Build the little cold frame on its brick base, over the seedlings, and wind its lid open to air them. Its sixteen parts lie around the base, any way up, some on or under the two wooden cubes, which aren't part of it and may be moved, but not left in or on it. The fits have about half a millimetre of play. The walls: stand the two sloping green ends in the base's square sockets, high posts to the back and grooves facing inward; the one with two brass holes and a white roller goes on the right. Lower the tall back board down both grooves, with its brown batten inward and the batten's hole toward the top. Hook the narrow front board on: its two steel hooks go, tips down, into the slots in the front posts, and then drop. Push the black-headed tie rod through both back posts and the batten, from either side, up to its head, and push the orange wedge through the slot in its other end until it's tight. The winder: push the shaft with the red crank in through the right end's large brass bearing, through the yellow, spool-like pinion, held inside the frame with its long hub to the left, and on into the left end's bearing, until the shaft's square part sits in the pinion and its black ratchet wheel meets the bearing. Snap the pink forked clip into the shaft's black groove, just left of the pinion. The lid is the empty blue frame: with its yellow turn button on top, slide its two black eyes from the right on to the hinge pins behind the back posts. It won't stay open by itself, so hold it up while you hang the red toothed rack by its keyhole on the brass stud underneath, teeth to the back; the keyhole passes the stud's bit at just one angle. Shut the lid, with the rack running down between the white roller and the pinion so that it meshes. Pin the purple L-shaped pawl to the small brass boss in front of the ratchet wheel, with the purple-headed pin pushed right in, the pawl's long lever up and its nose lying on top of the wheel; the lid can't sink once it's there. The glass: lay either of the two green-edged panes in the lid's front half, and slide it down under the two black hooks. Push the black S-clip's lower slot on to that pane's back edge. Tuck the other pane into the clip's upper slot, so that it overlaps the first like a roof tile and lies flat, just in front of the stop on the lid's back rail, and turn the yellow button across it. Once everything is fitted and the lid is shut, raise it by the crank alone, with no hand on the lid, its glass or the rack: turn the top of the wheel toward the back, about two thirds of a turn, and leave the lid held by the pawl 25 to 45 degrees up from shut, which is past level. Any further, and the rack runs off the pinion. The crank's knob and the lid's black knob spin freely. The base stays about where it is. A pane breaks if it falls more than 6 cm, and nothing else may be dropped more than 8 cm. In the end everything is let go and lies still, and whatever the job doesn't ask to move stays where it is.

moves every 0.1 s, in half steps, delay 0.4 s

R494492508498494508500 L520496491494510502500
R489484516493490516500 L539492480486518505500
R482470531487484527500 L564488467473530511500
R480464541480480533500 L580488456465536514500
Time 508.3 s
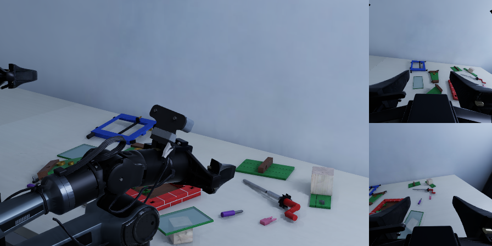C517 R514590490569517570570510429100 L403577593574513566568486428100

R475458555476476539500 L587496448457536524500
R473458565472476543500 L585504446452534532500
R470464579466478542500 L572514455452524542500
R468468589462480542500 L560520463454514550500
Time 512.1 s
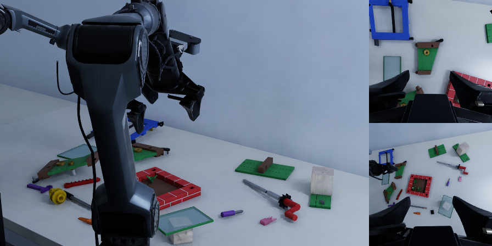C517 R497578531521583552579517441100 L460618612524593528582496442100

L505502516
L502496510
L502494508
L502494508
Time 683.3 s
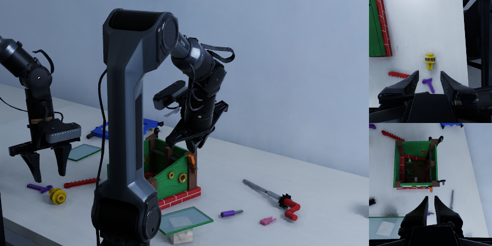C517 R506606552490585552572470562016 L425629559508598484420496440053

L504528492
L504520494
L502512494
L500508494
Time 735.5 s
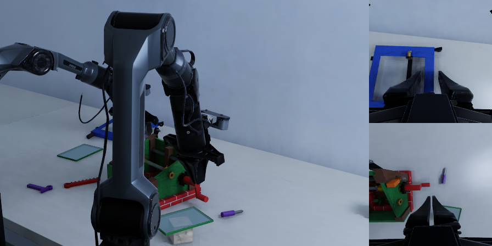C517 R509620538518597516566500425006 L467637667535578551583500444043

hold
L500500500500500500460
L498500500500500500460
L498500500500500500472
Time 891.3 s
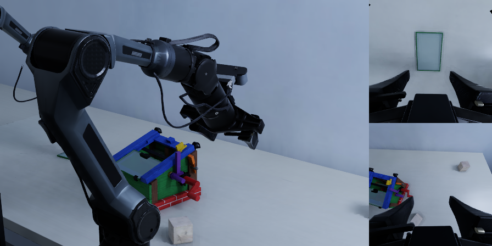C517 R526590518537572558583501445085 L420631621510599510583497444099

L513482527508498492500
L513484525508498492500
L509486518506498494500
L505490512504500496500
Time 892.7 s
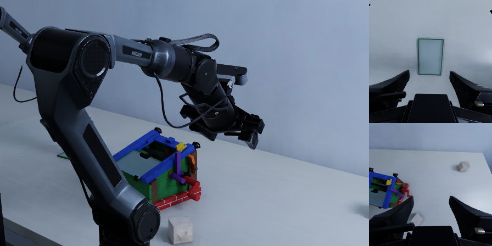C517 R526590518537572558583501445085 L421631625513598513583496445099

L502548502
L500538500
L498530498
L496522496
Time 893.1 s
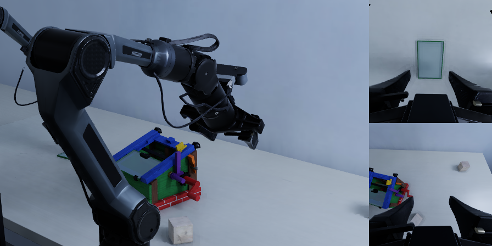C517 R526590518537572558583501445085 L422634626514598514583496444095

L496518496
L494516494
L494514494
L494514494
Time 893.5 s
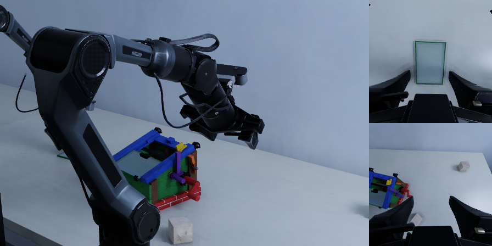C517 R526590518537572558583501445085 L423638627514598514583496444095

L494514494
L494512494
L496508496
L496504496
hold
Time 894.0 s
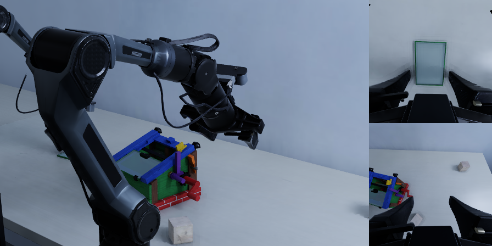C517 R526590518537572558583501445085 L423639627514598514583496444095

hold
hold
L500500500500500500460
L500500500500500498460
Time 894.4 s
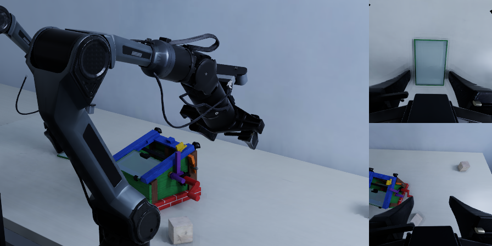C517 R526590518538572558583501445085 L422640627513598513583496444095

L500500500500500500460
L500500500502500500460
L500500500502500500460
L500498500500500500460
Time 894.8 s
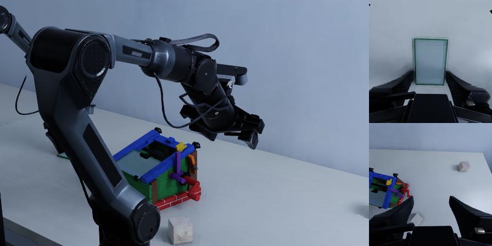C517 R526590518538572558583501445085 L422640626513598513583496444080

L500490500
L500482498
L498464498
L498446498
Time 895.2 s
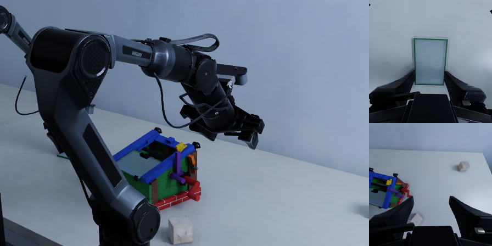C517 R526590518538572558583501445085 L422640626513598513583496445071

L500444500
L502448504
L504462506
L506472508
L504478506
L504480506
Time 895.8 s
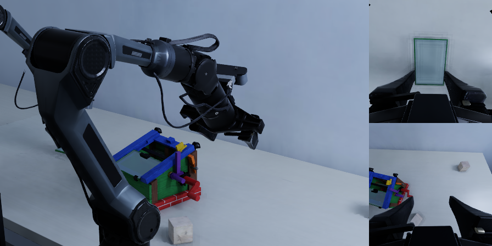C517 R526590518538572558583501445085 L421636625512599512583496445071

L504482506
L504484506
L502490504
L500496502
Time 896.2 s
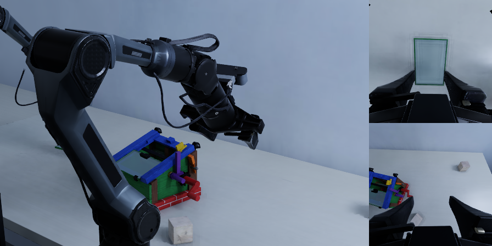C517 R526590518538572558583501445085 L421634625512599512583496445071

hold
hold
hold
L510488496504508498490
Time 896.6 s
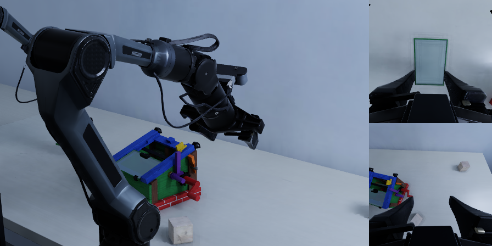C517 R526590518538572558583501445085 L422632626513598512583496445071

L520476491506514498490
L541452482514532497490
L557432471518546495490
L580410456526566493490
L595398446530578493490
L605398433534588496490
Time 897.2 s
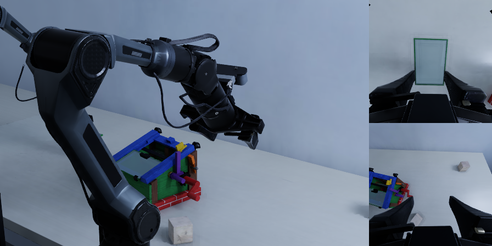C517 R526590518538572558583501445085 L423629626515598514582496442071

L608404423534594498490
L608422409534598502490
L611436401534600504490
L609460389534600508490
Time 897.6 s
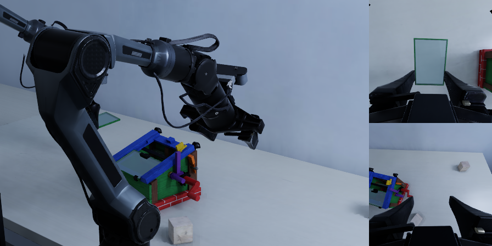C517 R526590518538572558583501445085 L436615620525595520557503418071

L610476383532600510490
L602504377529598513490
L594528374527596519490
L575548387523584519490
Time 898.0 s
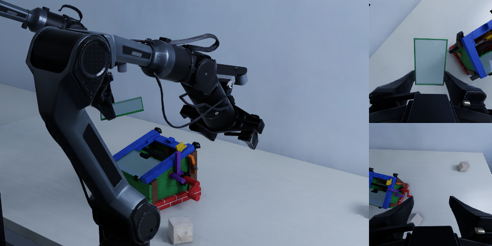C517 R526590518538572558583501445085 L455602607537591520506519402071

L563556403519572519490
L543554434513550513490
L532548457510532508490
L519536477504516504490
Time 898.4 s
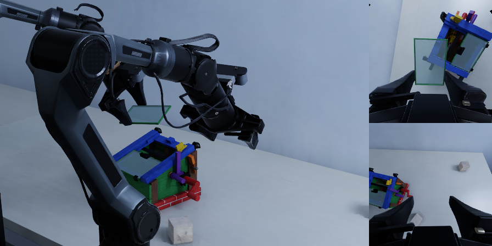C517 R526590518538572558583501445085 L471599590541590514458532415071

L516526491502508500490
L512514497
L512510497
L510508496
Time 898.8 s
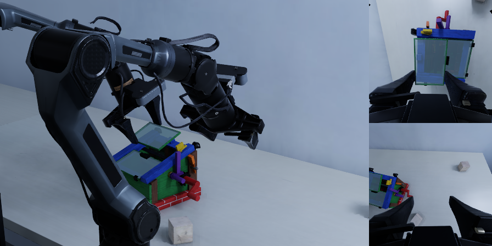C517 R526590518538572558583501445085 L479607577536593508430533437071

L510510496
L510510494
L508510494
L508508496
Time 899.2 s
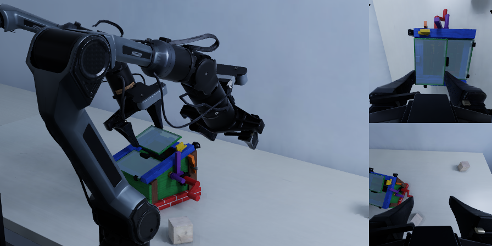C517 R526590518538572558583501445085 L480608577536593508428533439071

L504504496
L502502496
hold
hold
hold
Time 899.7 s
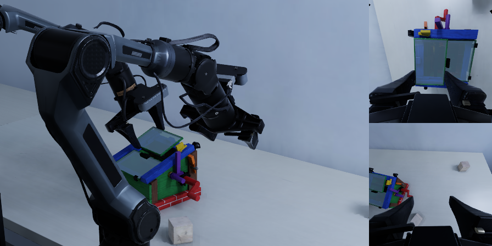C517 R526590518538572558583501445085 L481609577537593508428534439071

hold
L502502500498500498490
L504504500494500496490
L504506500494500496490
L502510502
L498514506
L496516508
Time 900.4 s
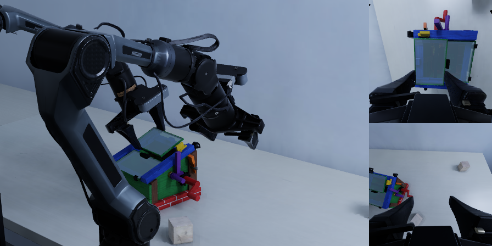C517 R526590518538572558583501445085 L481609576537592508428534439071

L494512506
L494510506
L494508506
L494506506
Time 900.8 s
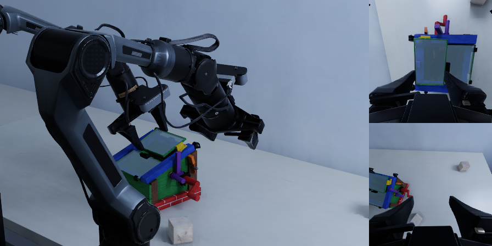C517 R526590518538572558583501445085 L483610575540592506428535440071

L494506506
L494506506
L494506506
L496504504
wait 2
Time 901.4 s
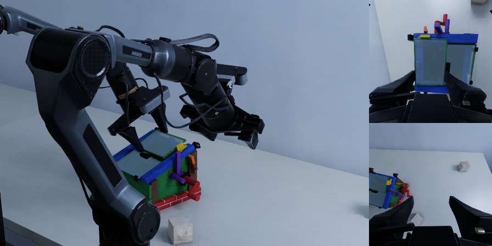C517 R526590518538572558583501445085 L483611575540592505428535439071

hold
L498500502
L498500504
L496500506
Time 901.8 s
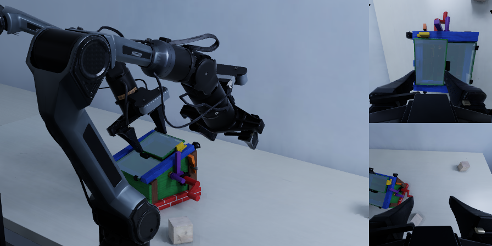C517 R526590518538572558583501445085 L482611576539592505428534439071

L496500508
L496500506
L498500504
hold
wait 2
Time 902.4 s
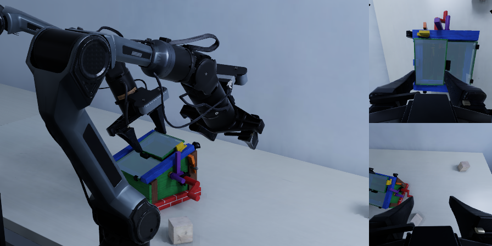C517 R526590518538572558583501445085 L482612576539592505429534439071

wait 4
L498500500502500502490
L498502498504500504490
L500502498506500504490
L500502496506500506490
L500502496504500506490
hold
L500502496
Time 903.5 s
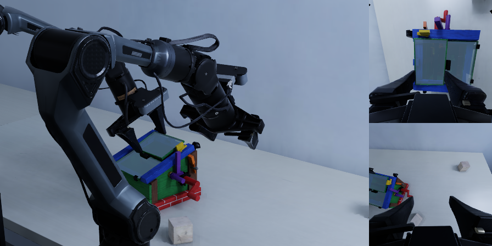C517 R526590518538572558583501445085 L482612577539592505429534439071

L500504496
L500504498
hold
hold
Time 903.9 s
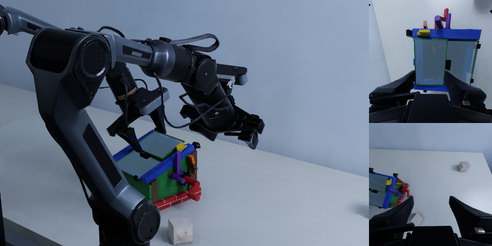C517 R526590518538572558583501445085 L482612577538592507429534439071

hold
hold
hold
hold
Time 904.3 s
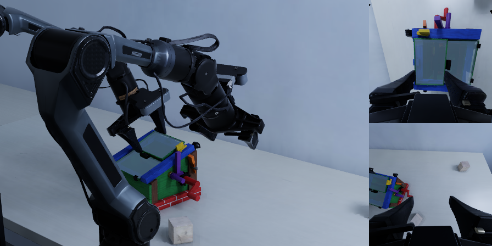C517 R526590518538572558583501445085 L482612577537593508428533439071

L500502500500500500514
L500502500500500500507
L500500500500500500505
hold
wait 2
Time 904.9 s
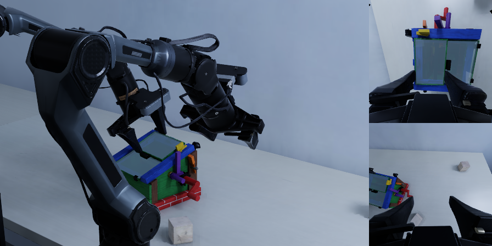C517 R526590518538572558583501445085 L482612577536593508428533439072

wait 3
L498504496
L494506494498500502500
L490508492496500504500
L486510489496500506500
L485512487494500506500
L485512485494500506500
L489510487496500504500
L492506490
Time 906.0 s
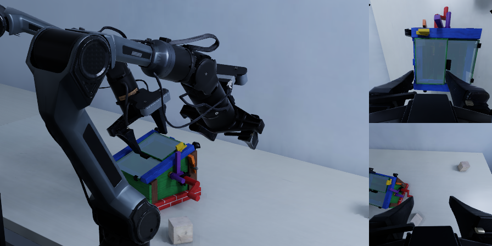C517 R526590518538572558583501445085 L481612577536593508428533439078

L494502492
L496502492
L496502492
L494502492
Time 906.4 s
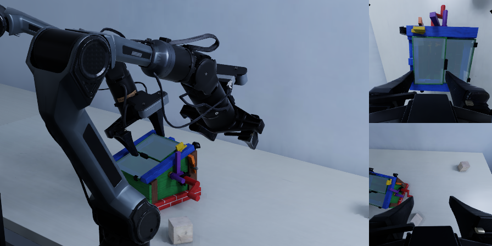C517 R526590518538572558583501445085 L480613576534594506428530438078

L496502494
L496500496
L498498496
hold
hold
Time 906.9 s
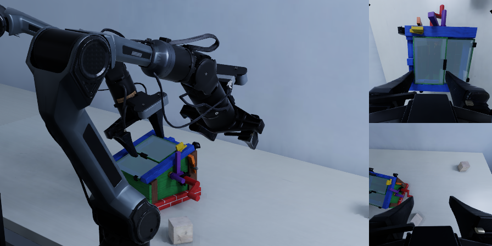C517 R526590518538572558583501445085 L480614575533594506427530438078

R491500512498500504460 L500498500500500500507
R485500525496500508460 L500496502500500500507
R467502553491504516465 L498484504
R456506574487508521484 L496472506
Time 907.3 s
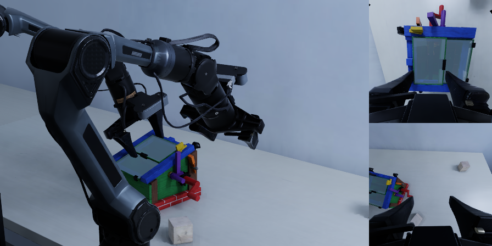C517 R526590518538572558583501445085 L479614575533594506427530438078

R437518595483516525494 L488444509502496494500
R427526607479520525500 L481422513500494490500
R417538610477526517500 L467398524497482480500
R411546606477528511500 L454386536493470472500
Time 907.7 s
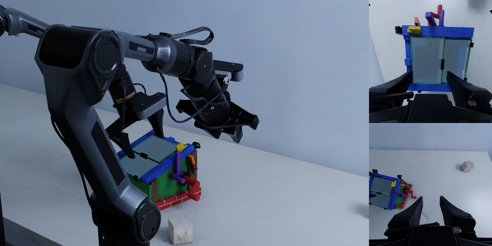C517 R523589524534575557583504445039 L479614575532595505427528438085

R418548590482530503500 L429392555484448463500
R428544575484528497500 L415398568478434457500
R448536550488522495500 L398424577470420455500
R464526532492516494500 L388446579464412454500
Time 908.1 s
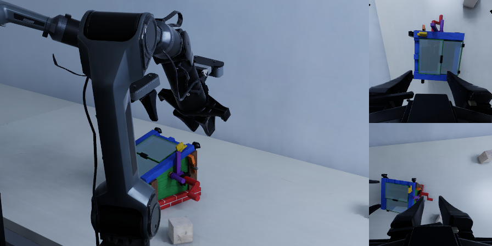C517 R509593543529584546577508437036 L474601575538592506431532435085

R485516513494510496500 L380478572460406456500
R500508504494508496500 L377500566458402458500
R506504498496506496500 L385516557462410462500
R506502496496504496500 L398520549466418464500
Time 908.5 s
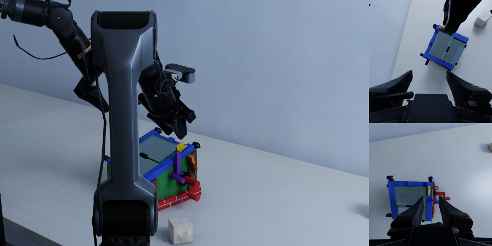C517 R496600556534587536569503428036 L457587584552585511467532411085

R506504494 L426514537477440473500
R504504494 L449508528485456477500
R502504496 L475496521495474486500
L493492518500486490500
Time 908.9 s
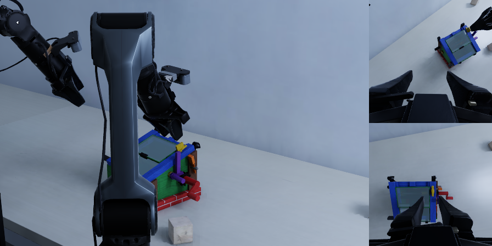C517 R495601557536587535567502426036 L435589592559578522522511403085

L501488518504492494500
L503488518506496494500
L503488516506496496500
L501488516506498496500
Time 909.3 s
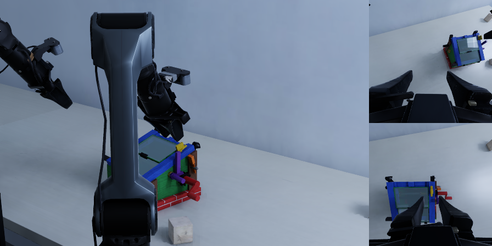C517 R495602557537587533566501425036 L426593594560575527544498410085

L501490514504498496500
L502492510
L504494504
L504496502
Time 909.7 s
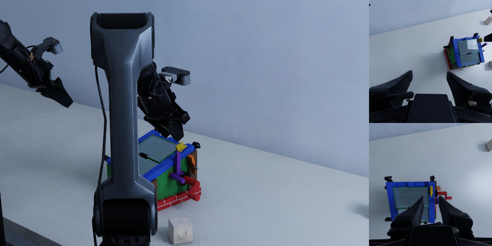C517 R495602557537587533566500425036 L426592595560575528545497411085

L502496500
hold
hold
hold
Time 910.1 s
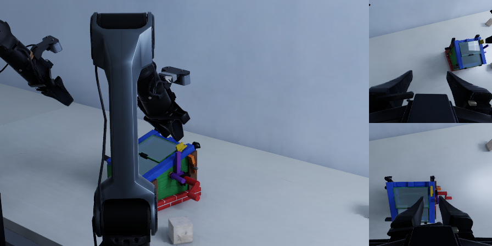C517 R495602557537587533566500425036 L426592596561574530546498411085

hold
hold
hold
R504506502500500500485
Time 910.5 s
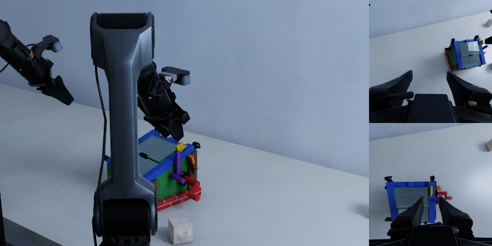C517 R495602557537587533566500425036 L426591596561573530546498411085

R508514504500500502485
R514524509500500502492
R516534511
R515536513
R514534511
R512526509
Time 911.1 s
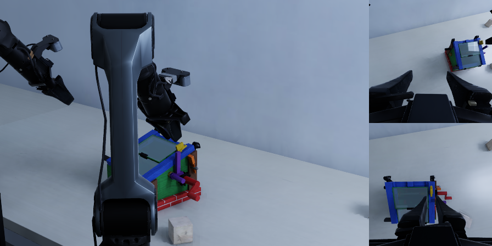C517 R496603557537587532566500425021 L426591596561573530546498411085

R510518506
R506512502
R504508500
R504506500
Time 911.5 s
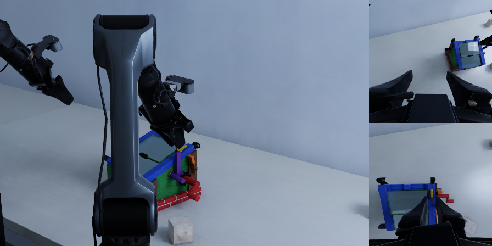C517 R497607559537587532566500425021 L426591596561573530546498411085

R504506500
R504506498
R502506498
hold
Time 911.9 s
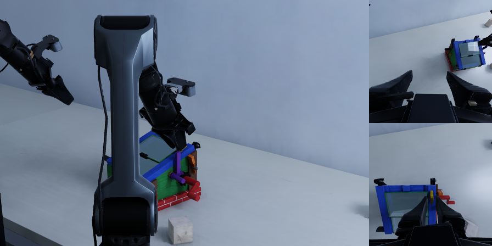C517 R498609560537587533566500425021 L426591596561573530546498411085

hold
R500500500500500500480
R500500500500500500480
R500498500500500500493
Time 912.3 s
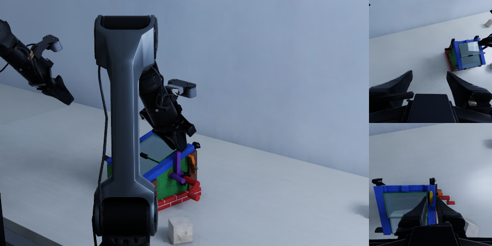C517 R499609559537587533566500425021 L426591596561573530546498411085

R502500498500500500494
R500500498500500498494
R500500500500500500494
hold
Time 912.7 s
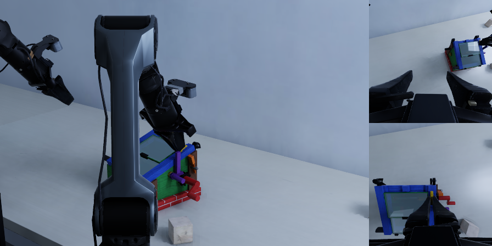C517 R498609560536587533566501425007 L426591596561573530546498411085

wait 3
R500498500496490496494
R500498500494480494494
R500498500490458490494
R498498500485440485494
R498498500481426483494
R498498500481420481494
R498500500481418481494
R498500500481418481494
R498498500479418479494
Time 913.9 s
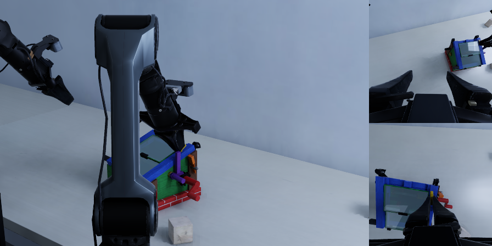C517 R498609560533587536581493442007 L426591596561573530546498411085

R498498500479416479494
R498500500479416481494
R498500500479416481494
R498500500479418481494
